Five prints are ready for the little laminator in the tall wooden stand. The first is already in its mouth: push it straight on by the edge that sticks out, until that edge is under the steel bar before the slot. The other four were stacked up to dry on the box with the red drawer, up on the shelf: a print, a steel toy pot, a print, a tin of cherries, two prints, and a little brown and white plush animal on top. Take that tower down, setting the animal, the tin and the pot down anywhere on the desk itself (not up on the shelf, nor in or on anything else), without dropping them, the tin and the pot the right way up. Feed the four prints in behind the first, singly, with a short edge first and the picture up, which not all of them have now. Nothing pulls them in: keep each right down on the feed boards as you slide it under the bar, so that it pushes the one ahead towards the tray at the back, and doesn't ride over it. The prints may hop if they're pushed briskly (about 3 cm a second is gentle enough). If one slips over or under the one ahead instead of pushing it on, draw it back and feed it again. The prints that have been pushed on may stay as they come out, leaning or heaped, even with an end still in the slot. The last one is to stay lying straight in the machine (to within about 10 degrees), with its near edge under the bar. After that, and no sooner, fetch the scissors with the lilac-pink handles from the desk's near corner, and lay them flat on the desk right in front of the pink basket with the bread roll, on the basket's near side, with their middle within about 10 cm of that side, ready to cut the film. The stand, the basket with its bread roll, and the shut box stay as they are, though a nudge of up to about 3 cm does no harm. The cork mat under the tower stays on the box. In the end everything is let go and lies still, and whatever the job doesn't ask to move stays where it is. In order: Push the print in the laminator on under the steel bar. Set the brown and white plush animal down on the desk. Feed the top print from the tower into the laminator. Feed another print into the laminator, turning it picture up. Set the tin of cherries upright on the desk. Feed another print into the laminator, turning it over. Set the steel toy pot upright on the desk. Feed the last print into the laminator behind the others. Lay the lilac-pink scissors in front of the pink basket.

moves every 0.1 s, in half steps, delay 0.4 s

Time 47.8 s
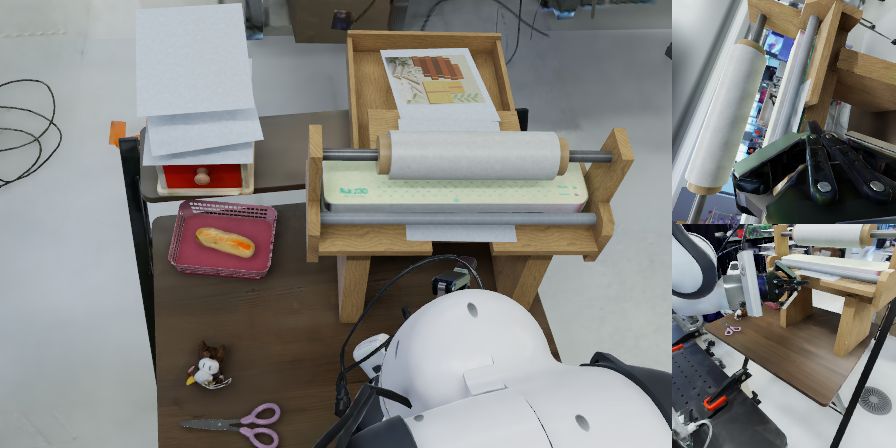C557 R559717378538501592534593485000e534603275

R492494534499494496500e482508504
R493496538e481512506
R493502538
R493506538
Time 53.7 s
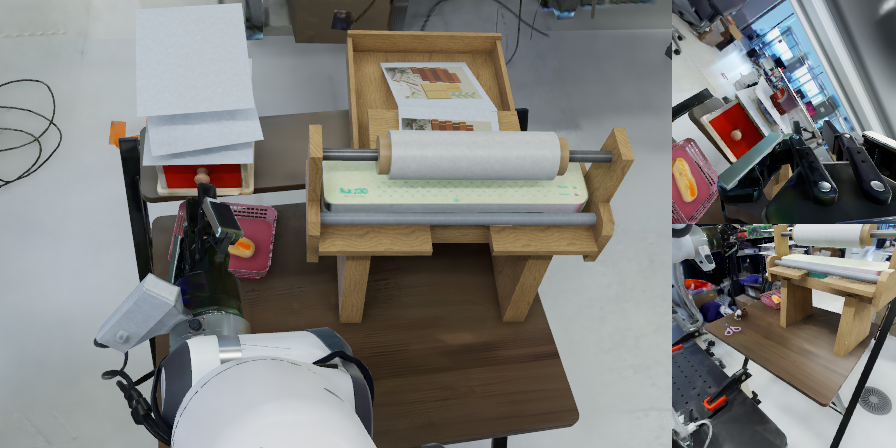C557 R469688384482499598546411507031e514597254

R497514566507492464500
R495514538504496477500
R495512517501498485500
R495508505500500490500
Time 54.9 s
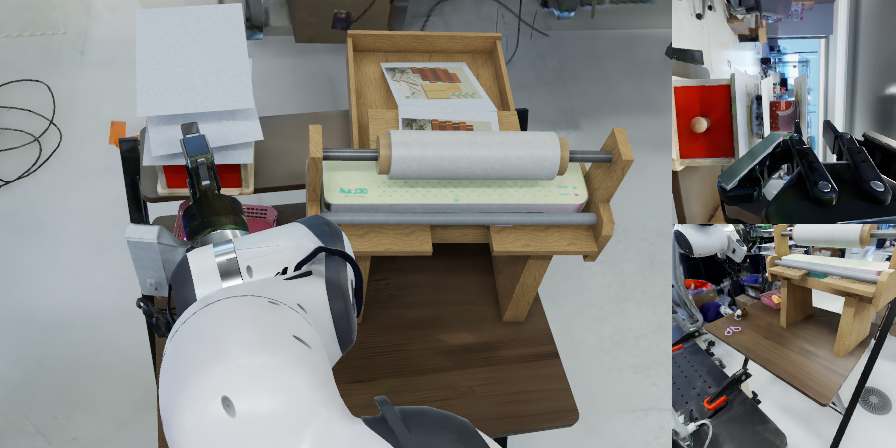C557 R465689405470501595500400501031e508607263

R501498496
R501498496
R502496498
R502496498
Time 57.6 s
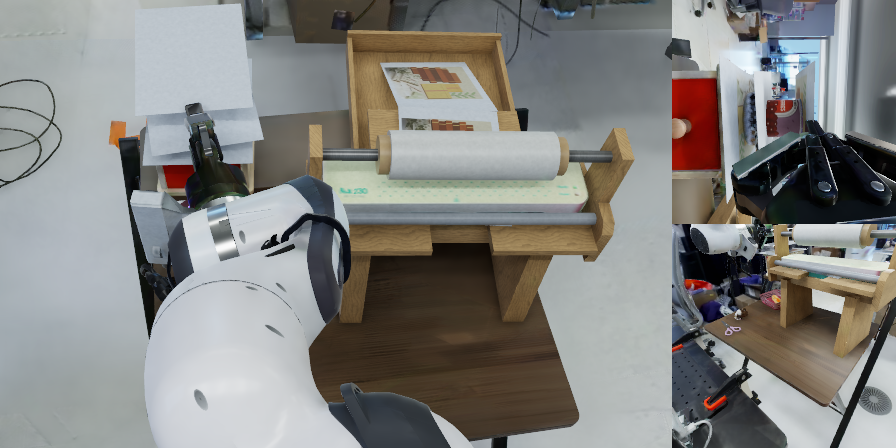C557 R465688417470501595499400501002e504615268

R507416493
R508414488
R509420486e516454468
R509446484e511464473
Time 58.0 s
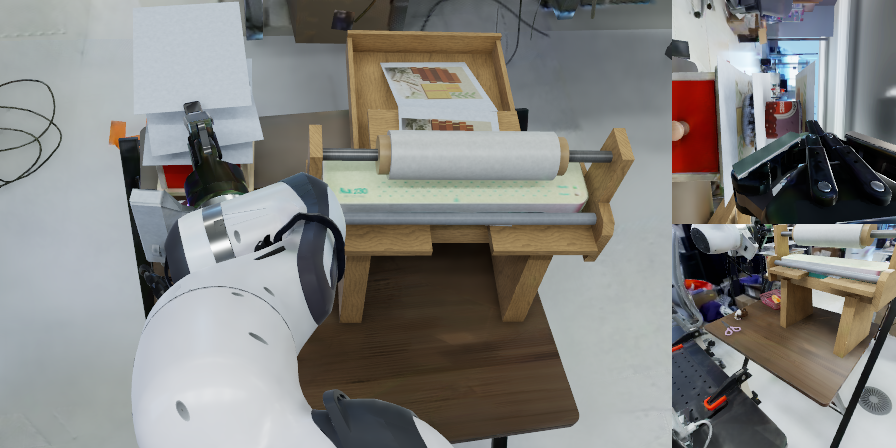C557 R464688417469501595499400501002e502615267

R507470484
R505490485
R507498484
R509498486
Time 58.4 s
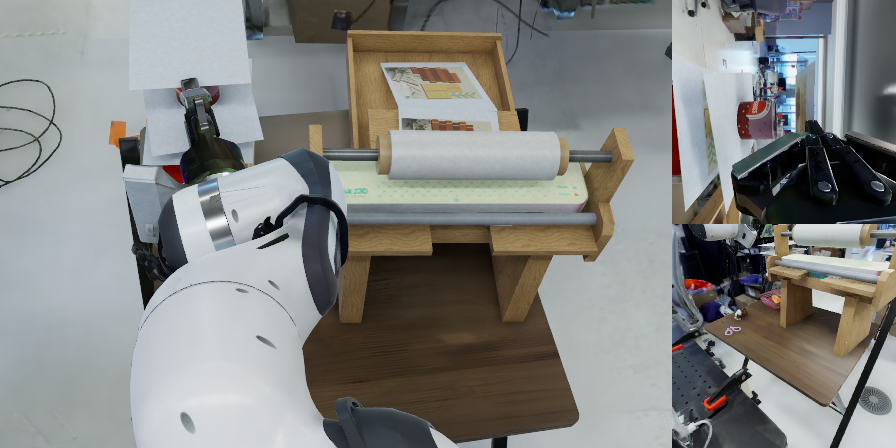C557 R464677418470501595500400501002e503612265

R510498488
R508496488
R506492489
R502492491
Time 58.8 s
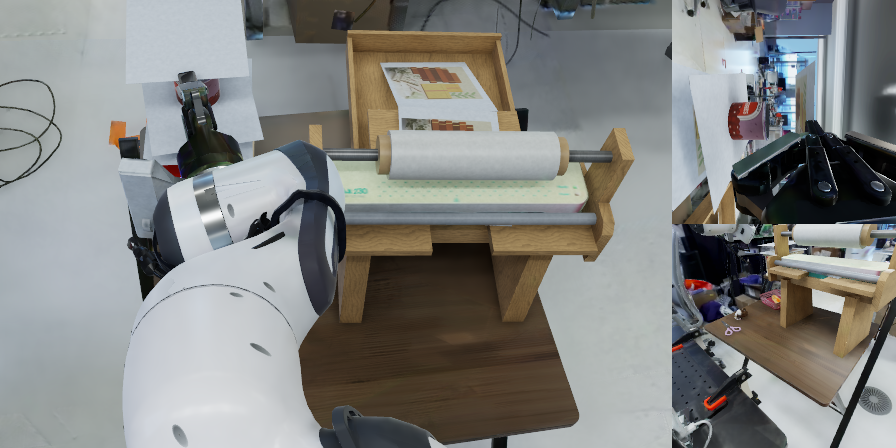C557 R464675417470501595499400501002e503611263

R498492492
R497496496
R496498499
R496500501
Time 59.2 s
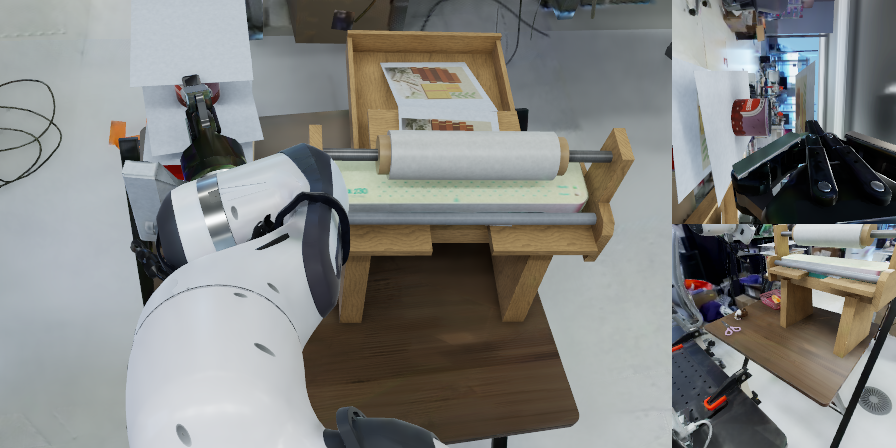C557 R465676417471502596500400501002e503610263

R496502501
R496502501
R494502501
R494502501
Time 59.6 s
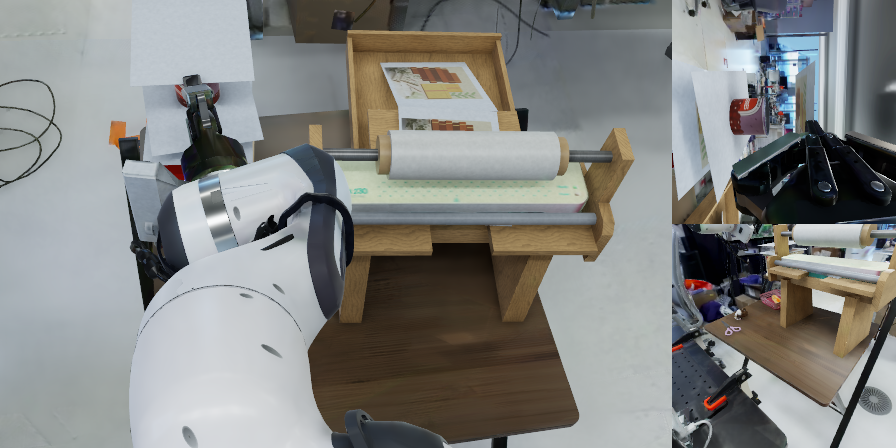C557 R466674416471502596501400502002e504609262

R494502501
R496502501
R496502503
R496502503
R498502502
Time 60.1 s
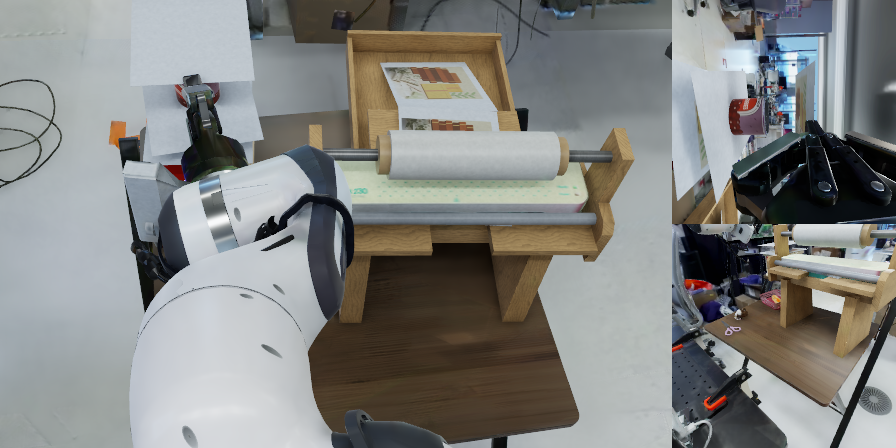C557 R466674416471501596501400501002e504609262

R498500492500500500499
R498500482498502502499
R500494451496506513499
R504488420496510521499
R512476377493518538499
R526468344490528551499
R539466317486534564499
R550468300483538569499
R564484300483538579499
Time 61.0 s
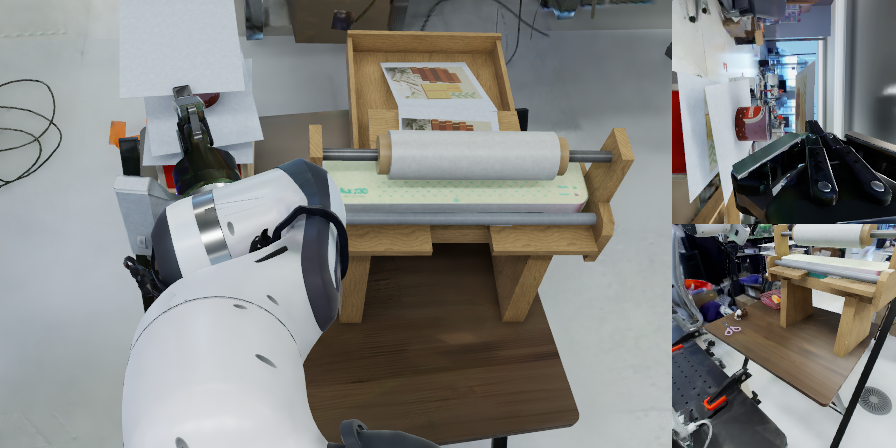C557 R463675412469501595501400501002e504607260

R571498304483536589499
R580522319484534605499
R587542332486532617499
R592560345489532629499
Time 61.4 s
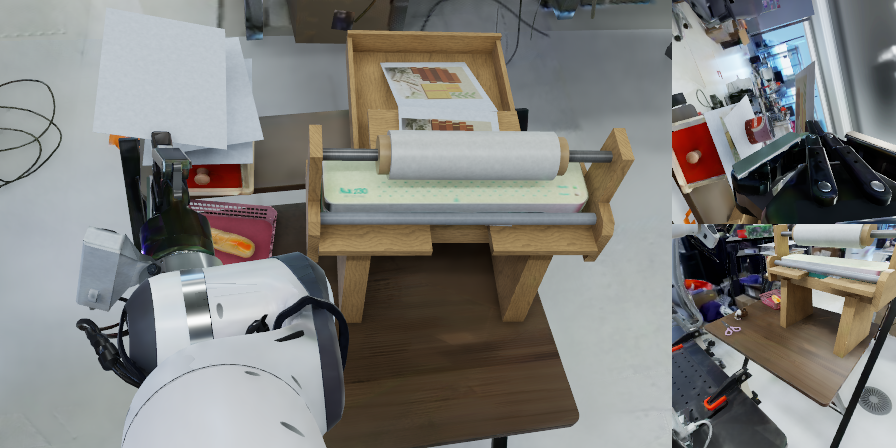C557 R460671390476497597525403503002e509596247

R593574353490532636499
R595580361492532642499
R598582366494532644499
R614578384496530646499
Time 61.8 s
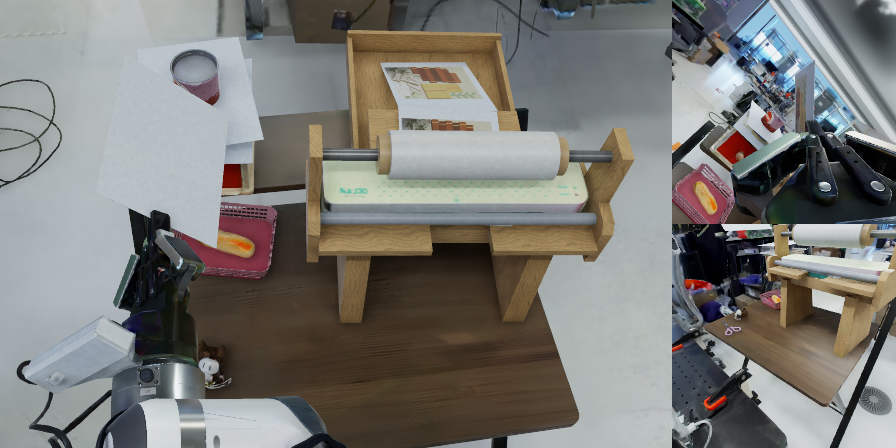C557 R464673360489493599570429503002e520587237

R629576399500530645499
R656574422502528644499
R677572436506528646499
R699568454510528645499
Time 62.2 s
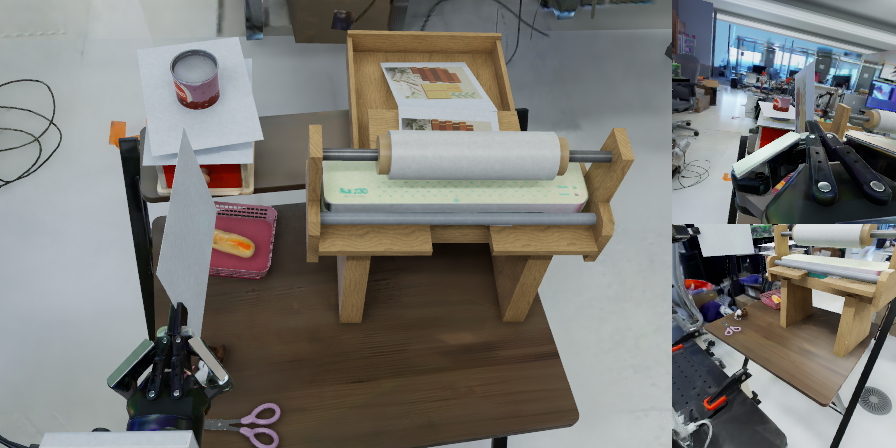C557 R471684338500494600599489500002e520586232

R715564463513528646499
R724558478513528638499e518498531
R728554489513526628499e520500539
R727546506511520608499
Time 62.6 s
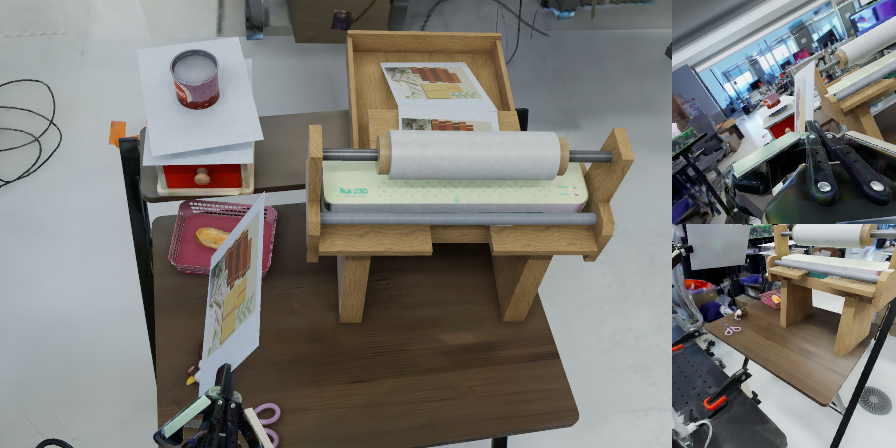C557 R485694327506497600585553496002e519586231

R723538515509516588499
R718528528506512562499
R714520539504510542499
R700514542503510528499
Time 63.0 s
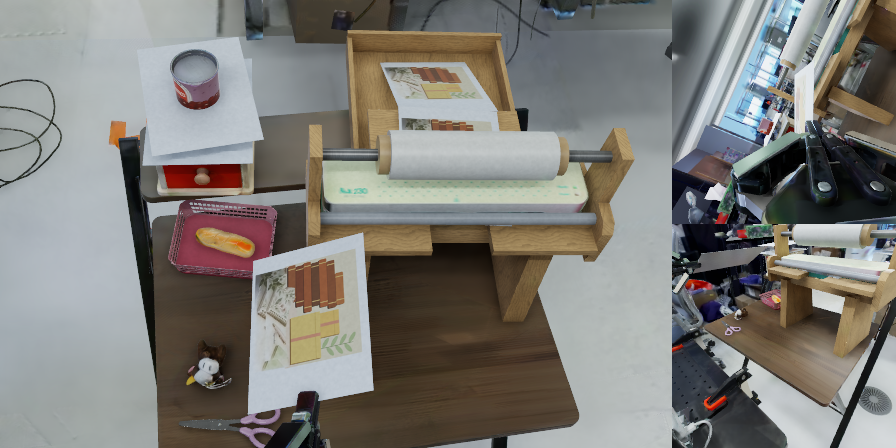C557 R509702324512499599538592497002e520586234

R688510542502512520499
R656510534503514514499
R628510530502514508499
R594520524497514505499
